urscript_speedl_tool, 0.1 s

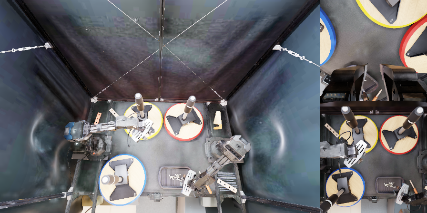R 181 1185 -10, -24 97 6, 43 5 90, 19. L -58 966 251, 23 97 -5, 63 -11 77, 19. Camera 1240, 2 90 43, 100 -2 0

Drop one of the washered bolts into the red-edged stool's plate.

speedl(in_tool([-0.002, 0.000, -0.004, 0.00, 0.00, 0.00]), a=5) # right
rq_move(180) # right
speedl(in_tool([0.000, 0.000, 0.000, 0.00, 0.00, 0.00]), a=5) # left
rq_move(178) # left
